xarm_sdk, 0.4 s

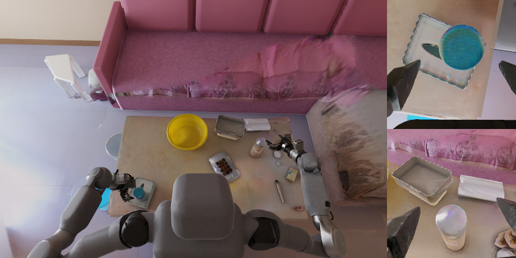R 543 -451 311, 75 31 -58, 40 -92 3, 88. L 230 357 229, 5 -31 -95, -99 -14 -1, 88. Camera -83 28 1523, 49 0 -87, 2 -100 1
right.set_servo_cartesian([543.4, -451.4, 310.8, 177.4, -54.2, 25.6])
right.set_gripper_position(850)
left.set_servo_cartesian([229.5, 356.6, 229.3, -179.4, -18.1, -82.2])
left.set_gripper_position(850)

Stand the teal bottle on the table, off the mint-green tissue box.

left.set_servo_cartesian([226.1, 342.0, 189.2, -180.0, -18.1, -82.0])
